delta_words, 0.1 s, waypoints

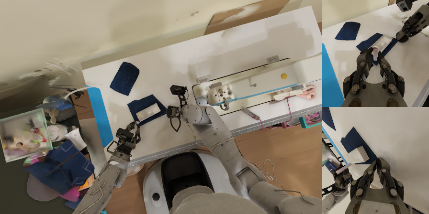R 31 1122 52, -53 84 10, 84 54 -2, 0. L -112 1074 -11, 36 34 87, 93 -3 -37, 11. Camera 1132, 0 100 7, 100 0 0

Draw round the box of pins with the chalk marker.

R right 1 up 9 near 1 tipaway 1 ccw 2 L left 5 up 5 near 2 tipaway 0 close 11
